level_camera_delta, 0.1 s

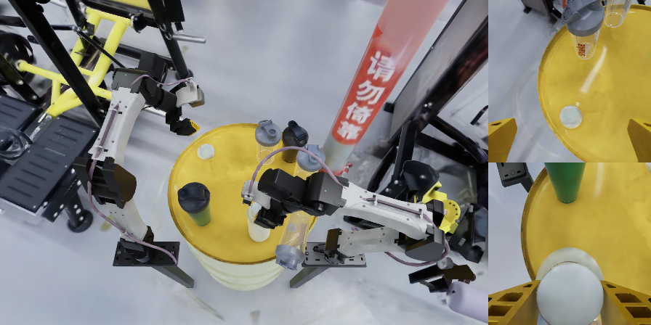R 45 761 276, -49 86 15, 29 0 96, 44. L -153 693 563, 64 74 18, 13 13 -98, 93. Camera 986, 0 87 49, 100 0 0

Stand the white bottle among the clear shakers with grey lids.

R493478502502500506495 L500500500500500500501
